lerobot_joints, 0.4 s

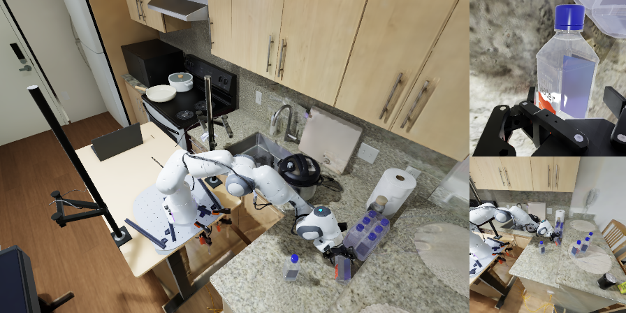R joints 36 66 -8 -71 -4 166 101, 419 -741 201, 15 -46 -87, 44 -76 48, 88. Camera -324 -783 1353, 50 56 -66, 74 -67 0
{"j1.pos": 35.9, "j2.pos": 65.9, "j3.pos": -7.9, "j4.pos": -71.4, "j5.pos": -4.3, "j6.pos": 166.4, "j7.pos": 101.3, "grip.pos": 100}

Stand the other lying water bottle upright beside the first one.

{"j1.pos": 34.3, "j2.pos": 71.0, "j3.pos": -6.3, "j4.pos": -64.5, "j5.pos": -3.9, "j6.pos": 165.5, "j7.pos": 100.2, "grip.pos": 100}
